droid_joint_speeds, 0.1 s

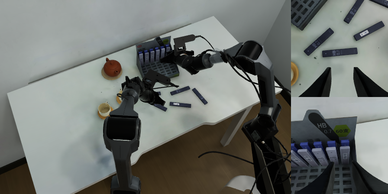R joints 38 116 -65 74 -32 -52, 492 -156 114, 83 -9 -55, -14 -99 -4, 26. L joints -21 100 -62 -28 38 45, 306 46 123, 18 -45 -88, -87 -48 7, 31. Camera -250 365 1123, 48 -25 -84, -46 -89 0

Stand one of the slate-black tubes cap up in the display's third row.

[-0.03, -0.36, 0.10, 0.06, -0.01, -0.06, 0.75, -0.07, 0.45, -0.41, -0.35, 0.08, 0.63, 0.69]
